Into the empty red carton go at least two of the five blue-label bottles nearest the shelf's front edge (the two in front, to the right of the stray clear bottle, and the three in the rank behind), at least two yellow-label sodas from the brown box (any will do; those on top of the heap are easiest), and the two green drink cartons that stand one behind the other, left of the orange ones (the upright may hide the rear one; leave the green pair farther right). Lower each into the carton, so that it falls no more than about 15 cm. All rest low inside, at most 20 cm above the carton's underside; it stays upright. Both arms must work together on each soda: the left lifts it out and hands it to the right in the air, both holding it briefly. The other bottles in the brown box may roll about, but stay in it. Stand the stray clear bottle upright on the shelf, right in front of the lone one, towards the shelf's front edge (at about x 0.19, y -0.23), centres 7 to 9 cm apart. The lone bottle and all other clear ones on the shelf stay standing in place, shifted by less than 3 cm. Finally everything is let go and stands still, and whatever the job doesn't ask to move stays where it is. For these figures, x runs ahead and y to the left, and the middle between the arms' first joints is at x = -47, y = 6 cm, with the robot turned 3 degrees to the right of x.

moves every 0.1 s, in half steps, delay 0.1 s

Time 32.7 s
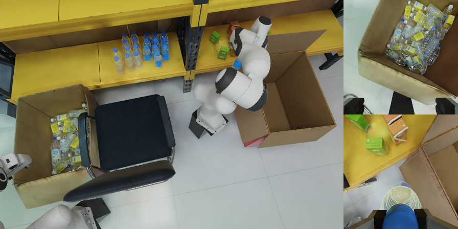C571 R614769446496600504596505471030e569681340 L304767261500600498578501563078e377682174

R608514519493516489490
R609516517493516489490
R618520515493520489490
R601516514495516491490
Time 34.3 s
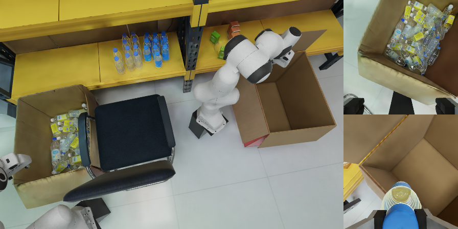C571 R659783441497600505581505441030e577676373 L304767261500600498578501563078e377682174

R585550483491514493490
R583556479491514493490
R587562474492516494490
R577552477491512493490
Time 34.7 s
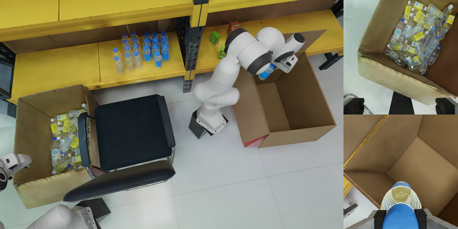C571 R667790437497600505576505435030e579678384 L304767261500600498578501563078e377682174

R578556475489512491490
R577560474491512493490
R581568472492514494490
R570558479492512494490
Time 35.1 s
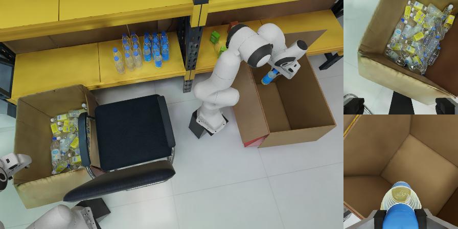C571 R675797431498600504571505430030e583681394 L304767261500600498578501563078e377682174

R573562476489512494490
R573564476491512495490
R578570473492512494490
R569560478492510494490
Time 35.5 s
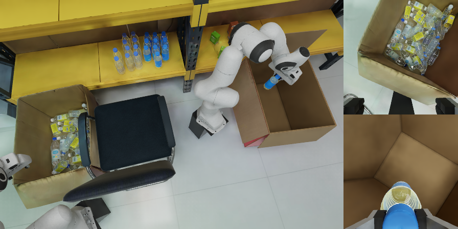C571 R682805425498600503566504425030e588686402 L304767261500600498578501563078e377682174

R571564475492510494490
R571568475494510495490
R576574471495512496490
R567564477494510495490
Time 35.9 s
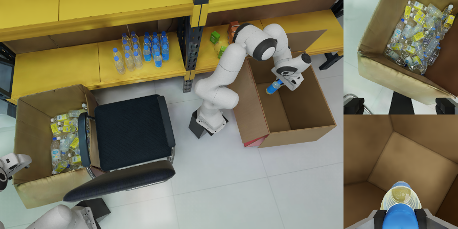C571 R688813420498600503561503421030e595691407 L304767261500600498578501563078e377682174

R570568474494510495490
R571572472494510495490
R573578469495512496490
R564568474495510496490
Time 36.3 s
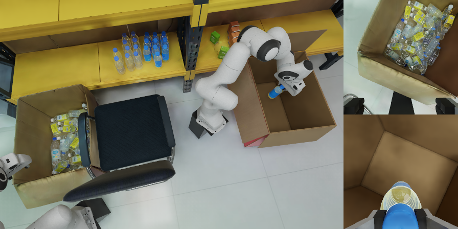C571 R695821414498600503555503417030e602698410 L304767261500600498578501563078e377682174

R565572473495510496490
R566574471497510495490
R572580468497512495490
R561568474497508495490
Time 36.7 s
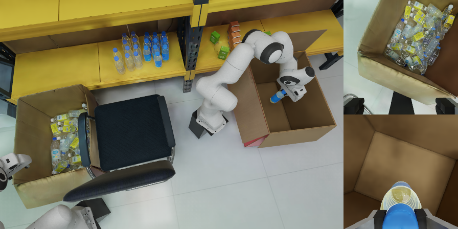C571 R702829408498600503549503413030e610705411 L304767261500600498578501563078e377682174

R564572471497508495490
R565576470497510495490
R567582467497512495490
R558572472497508495490
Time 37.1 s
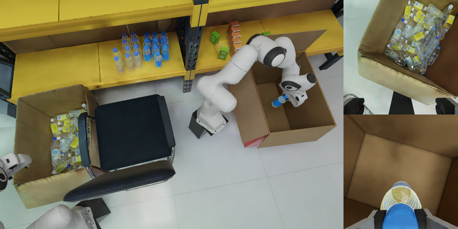C571 R708837402499600503544503410030e617712411 L304767261500600498578501563078e377682174

R558578472497510495490
R558584472497510495490
R562590470497510495490
R554580477497508495490
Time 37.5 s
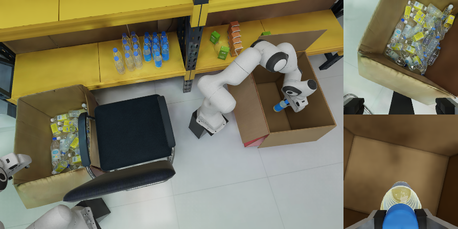C571 R714846396500600503538502408030e624721409 L304767261500600498578501563078e377682174

R553586475497510495490
R551592477497510495490
R551598477497512495490
R546586483497510495490
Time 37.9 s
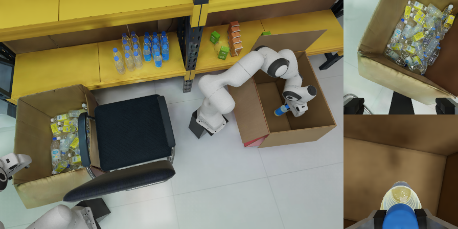C571 R719856391501600502534502406030e629730407 L304767261500600498578501563078e377682174

R542592485498510496490
R541598487498510496490
R542606485498510496490
R537592491497508495490
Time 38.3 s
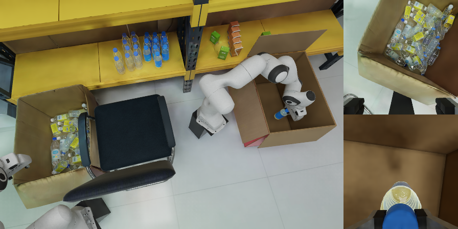C571 R723866387501600503530502405030e634740404 L304767261500600498578501563078e377682174

R535600492497506495490
R532606495498506496490
R530610498498506496490
R527598498498506496490
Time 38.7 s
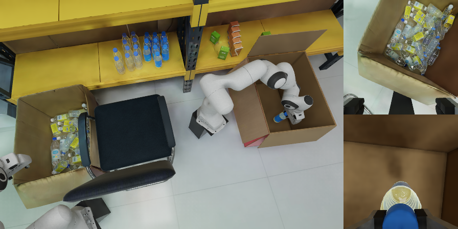C571 R726877384501600502528502404030e637751400 L304767261500600498578501563078e377682174

R523592500498504496490
R519584505498504496490
R517574508
R513568510
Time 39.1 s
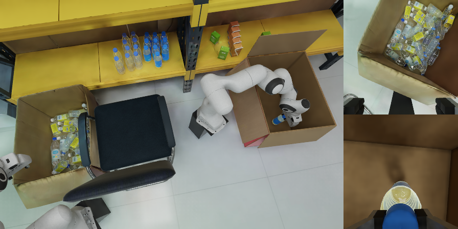C571 R728888382502600502526502403030e638762397 L304767261500600498578501563078e377682174

R511560509
R508554509
R507548508
R507546508
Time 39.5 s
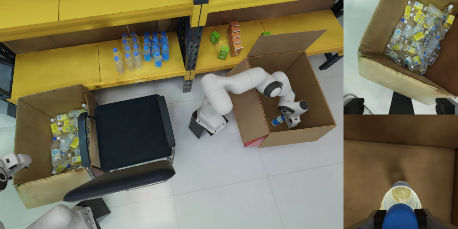C571 R729893382502600502526502403030e638768396 L304767261500600498578501563078e377682174

R504544508
R504544508e497544478
R502540507e499538479
R502534507
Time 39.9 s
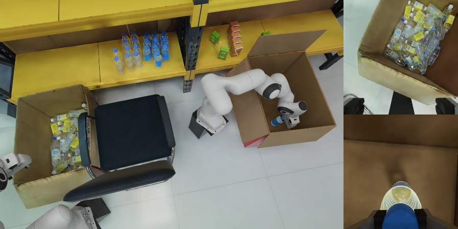C571 R730896382503600503525502403030e638771394 L304767261500600498578501563078e377682174

R502528504
R502526504
R501524506494500498490
R499524507
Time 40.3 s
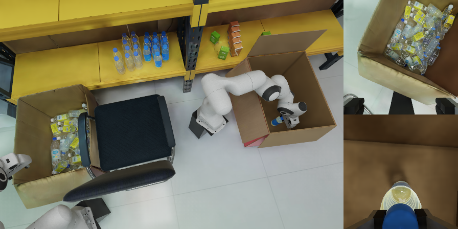C571 R730897383503600503525502403030e638772392 L304767261500600498578501563078e377682174

R499518504
R500510500
hold
hold
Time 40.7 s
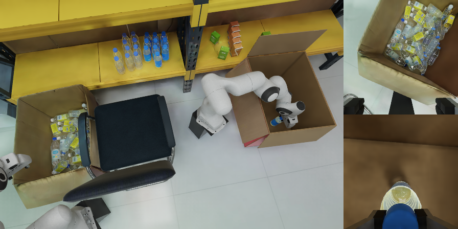C571 R730900384504600501525500403030e638775392 L304767261500600498578501563078e377682174

R498498496
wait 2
R498498499500498500519
R498498499500498500519
R498498499500498500518
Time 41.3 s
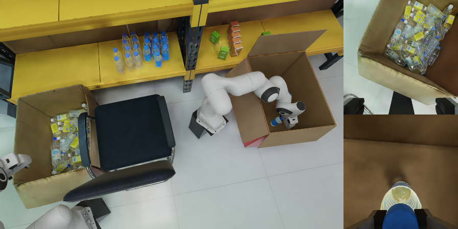C571 R730900383504600501525500403038e638775392 L304767261500600498578501563078e377682174

hold
hold
R496500502
R496500502
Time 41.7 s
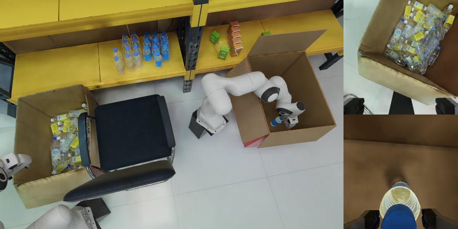C571 R730900383504600501525500403047e638775392 L304767261500600498578501563078e377682174

hold
hold
hold
hold
hold
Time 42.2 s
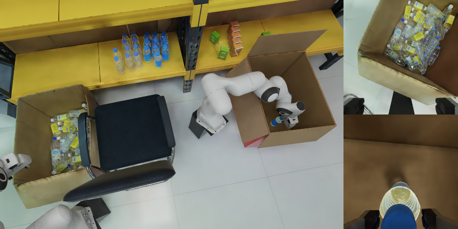C571 R730900383504600501525500403047e638774392 L304767261500600498578501563078e377682174

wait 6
R497470500
R494442501
R484396508499498504500
R470360515498496506500
R450340524497494510500
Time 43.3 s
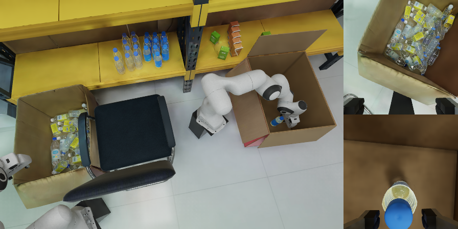C571 R730893383504600501527500404047e638767394 L304767261500600498578501563078e377682174

R432332528496492515500
R412338530492488519500
R402344530491486521500
R395354532490484523500e437342544
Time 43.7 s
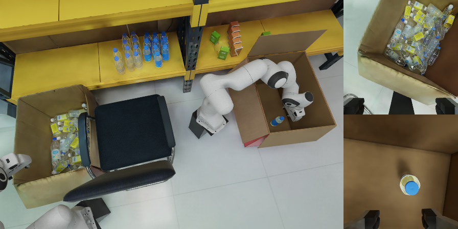C571 R724871389498600500532501405047e635744402 L304767261500600498578501563078e377682174

R393360535490482523500
R390368538489482524505
R390370538487482523505
R389376540487482520505
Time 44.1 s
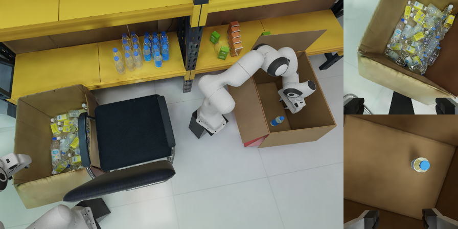C571 R709851397486599495544502410049e626723408 L304767261500600498578501563078e377682174

R390380543486482517500
R387386543486482514500
R385388542487482513500
R382392539487480510500
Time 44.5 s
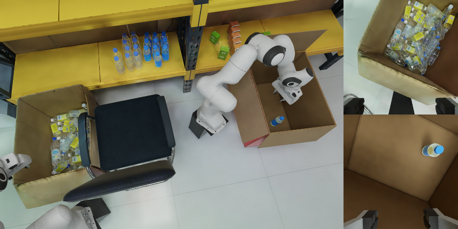C571 R691835405477596487556502417051e612708411 L304767261500600498578501563078e377682174

R379396539488480508500
R393410532491484505505
R406422528493486502505
R420430521494488501500
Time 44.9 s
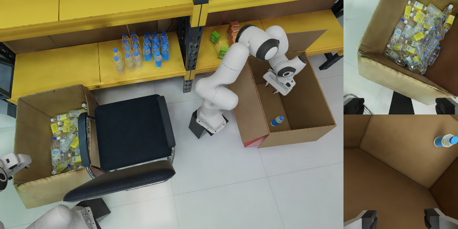C571 R673823413473594478568502426053e598695409 L304767261500600498578501563078e377682174

R447446509496494499500
R448448510497496498500
R447448512497494498500
R438444517497492498500
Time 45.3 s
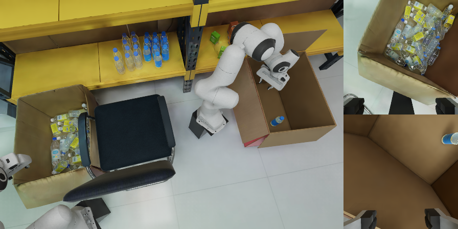C571 R661816416473593474574502433054e590687404 L304767261500600498578501563078e377682174

R451450517498496496500
R447450519499494494500
R444450516499494494500
R435448517500492497500
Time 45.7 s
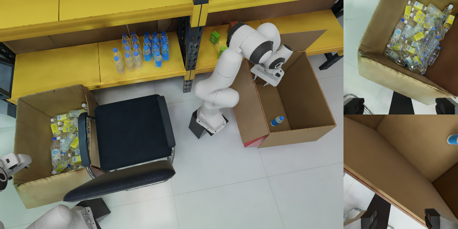C571 R650812420475592470580502440054e584682397 L304767261500600498578501563078e377682174

R448454515
R445454518501496496500
R442454518502494494500
R434452522502492494500
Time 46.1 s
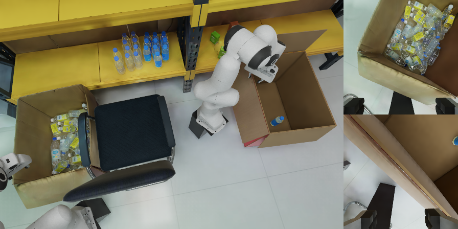C571 R640807422477592468584502446054e579678388 L304767261500600498578501563078e377682174

R447458519502496494500
R444456519502494494505
R439456518502494494505
R433454521502492494500
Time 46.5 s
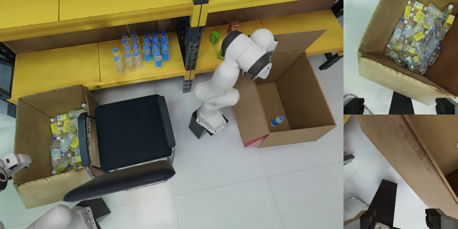C571 R629803426480592466589502454056e575676378 L304767261500600498578501563078e377682174

R445458518502496494500
R444458516504496495500
R442456515505494494500
R434454516505492494500
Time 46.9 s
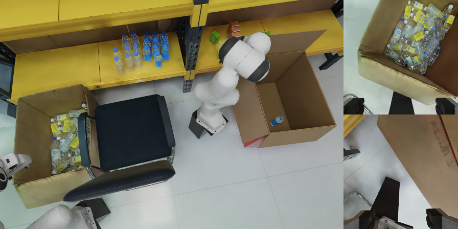C571 R617799428483592465592502462057e572675370 L304767261500600498578501563078e377682174

R445460515505496494500
R440458514505496494500
R439458513505494494500
R430456514505492494500
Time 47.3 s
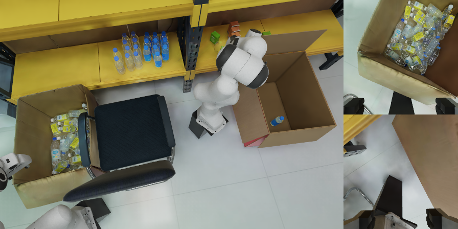C571 R606795430487593466595502470057e569676361 L304767261500600498578501563078e377682174

R443460514505496494500
R439460513508496493500
R434460512509496495500
R422458512511494496500
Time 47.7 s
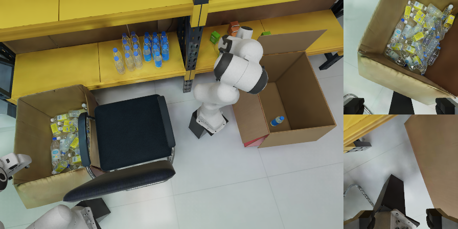C571 R596792432492594466598501478057e568677354 L304767261500600498578501563078e377682174

R436462510510498497500e508518435
R427460508512498502500e512522430
R423458507513498503500
R413456507514496501500
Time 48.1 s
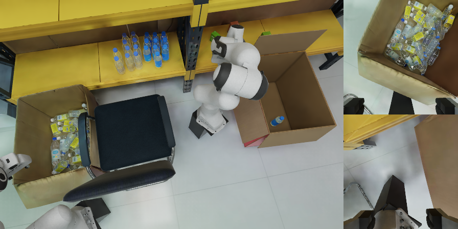C571 R585788432497595469599499487057e567679346 L304767261500600498578501563078e377682174

R424460506513500503500
R418462504513500503500
R413464503513500506500
R403464503515498507500
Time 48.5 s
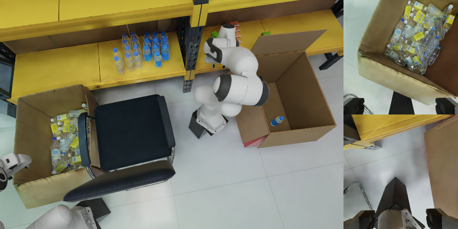C571 R574785433501597474600497495057e569682338 L304767261500600498578501563078e377682174

R418466504512500507500
R416468502512498507500
R411470503512496507500
R399472504512496507500
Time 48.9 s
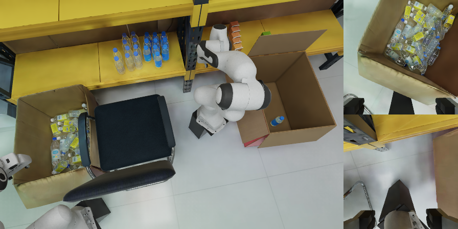C571 R563783432503598479600498502057e571685333 L304767261500600498578501563078e377682174

R414474506512498507500
R411478506512498507500
R406484509514496508500
R396486509515494510500
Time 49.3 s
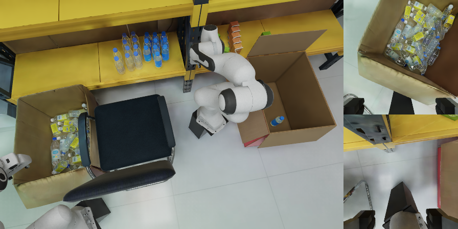C571 R551781432505598483599497509057e574686331 L304767261500600498578501563078e377682174

R409486509513498510500
R407490508510498510500
R403494510508496512500
R393498512508494512500
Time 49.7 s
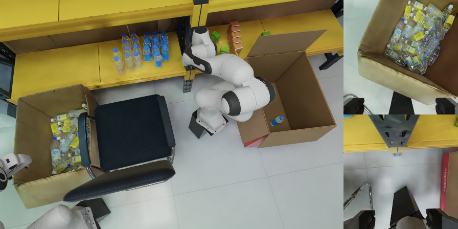C571 R539781431505599489598496517057e576686332 L304767261500600498578501563078e377682174

R408500513507498511500
R404508515504498508500
R398514519501496508500
R387518520501494508500
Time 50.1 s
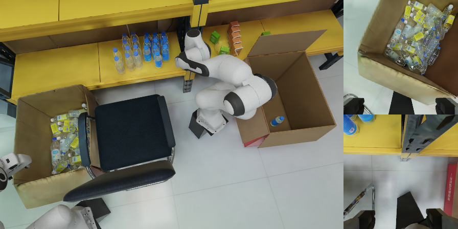C571 R528782431504600496597497525057e578685335 L304767261500600498578501563078e377682174

R399514522498498509500
R394512528497496508500
R389512534498494509500
R379514539498492509500
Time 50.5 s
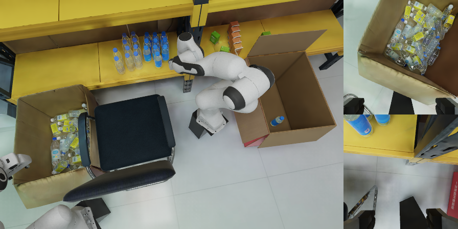C571 R517785431504600499594497533057e575681342 L304767261500600498578501563078e377682174

R393514535497496508500
R393516545497496508500
R391518554495494509500
R383518563495492509500
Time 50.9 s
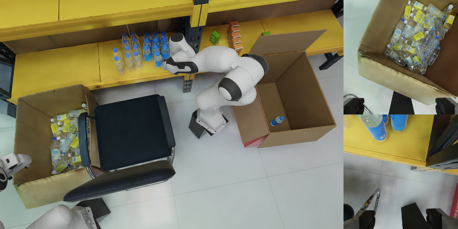C571 R506787434503600502591496541057e569677352 L304767261500600498578501563078e377682174

R401516557495494506500
R406518571495490506500
R411518583498488506500
R409518596498484506500
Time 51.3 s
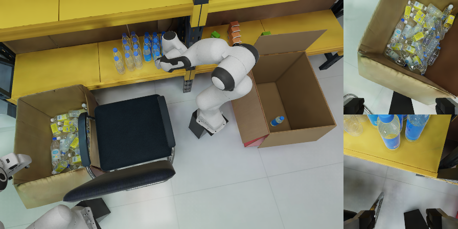C571 R495789439501600502588498548057e562675363 L304767261500600498578501563078e377682174

R424516586499490504500
R430518595499490504500
R434518606500488503500
R436518615500486503500
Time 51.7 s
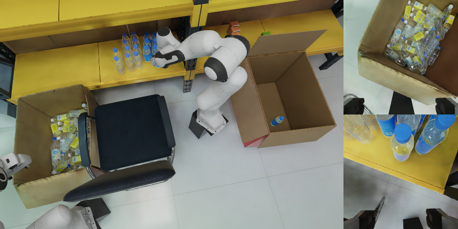C571 R486791447499600503583499556057e555675373 L304767261500600498578501563078e377682174

R447516609500490503500
R452520605499492504500
R458520597500494503500
R462518590500496503500
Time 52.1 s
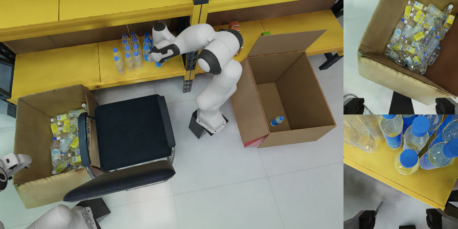C571 R479792456498600503577499564057e549676382 L304767261500600498578501563078e377682174

R465516582500498503500
R470514573500498503500
R475512570
R479512565500500503500
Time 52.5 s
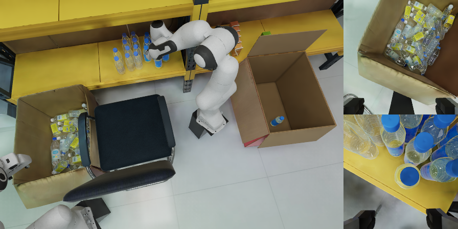C571 R476793462498600503574500567057e545678388 L304767261500600498578501563078e377682174

R481512562
R483512560502502501500
R483512560
R485510557502504501500
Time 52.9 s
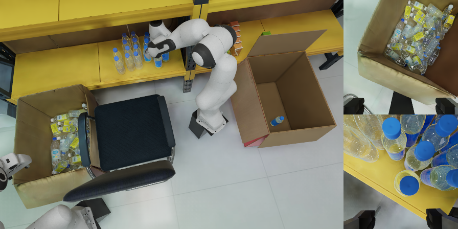C571 R474793465497600503572500569057e544679390 L304767261500600498578501563078e377682174

R489510553
R491510549
R494510546
R494508543
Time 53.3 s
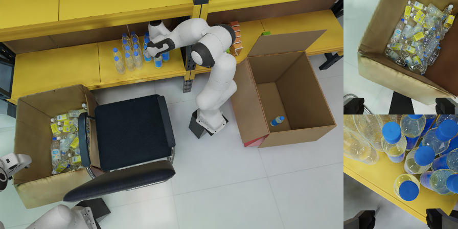C571 R473793467497600503572500570057e543680392 L304767261500600498578501563078e377682174

R495508539
R493508528
R494504513
R495500503
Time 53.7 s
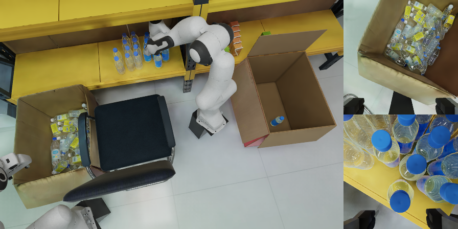C571 R472795472497600503573500568057e542681395 L304767261500600498578501563078e377682174

R498496496
R501494493
R501494493
R501494493
R501494493
R501494493
R501494493
R501494493
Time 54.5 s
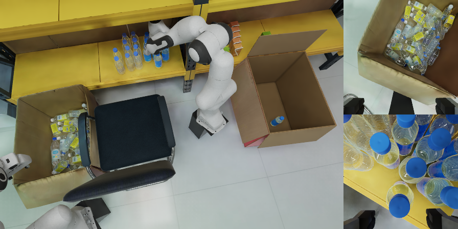C571 R472795473497600503573500568057e541681396 L304767261500600498578501563078e377682174

R502494494
R504496495
R505498494
R505500494
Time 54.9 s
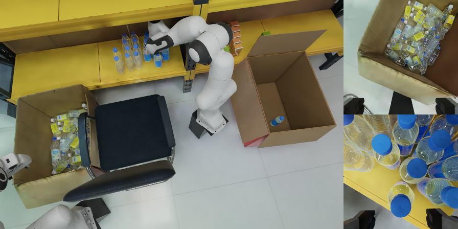C571 R471795473497600503573500568057e541681396 L304767261500600498578501563078e377682174

R504500495
hold
hold
hold
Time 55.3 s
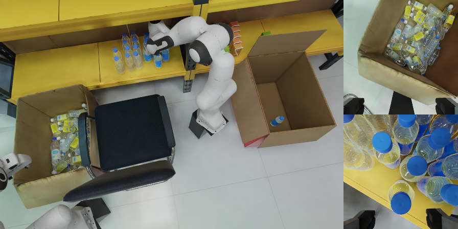C571 R472794472497600503573500568057e542681395 L304767261500600498578501563078e377682174

hold
R499520502
R499534502
R498546503
R496550505
R493550509
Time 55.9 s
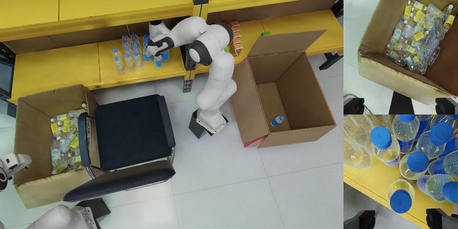C571 R473797471497600504573500568057e541681396 L304767261500600498578501563078e377682174

R490548513
R489544514
R489542514
R492540514
